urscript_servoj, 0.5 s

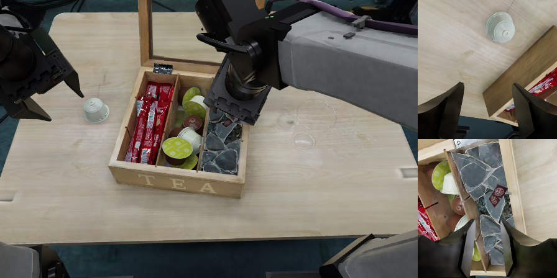R joints 31 84 58 -38 15 54, 291 -54 103, 50 0 -87, -40 -89 -23, 34. L joints 11 88 67 -51 7 -25, 307 235 115, 33 -6 -94, 53 -81 24, 64. Camera -44 -5 557, 52 -3 -85, -3 -100 1
servoj([0.5360, 1.4714, 1.0181, -0.6619, 0.2538, 0.9482]) # right
rq_move(156) # right
servoj([0.1983, 1.5381, 1.1671, -0.8828, 0.1246, -0.4322]) # left
rq_move(68) # left

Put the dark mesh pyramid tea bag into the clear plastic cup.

servoj([0.5360, 1.4714, 1.0162, -0.6570, 0.2583, 0.9500]) # right
rq_move(158) # right
servoj([0.5747, 0.7678, 0.5509, -0.3843, 0.5370, -0.9408]) # left
rq_move(67) # left
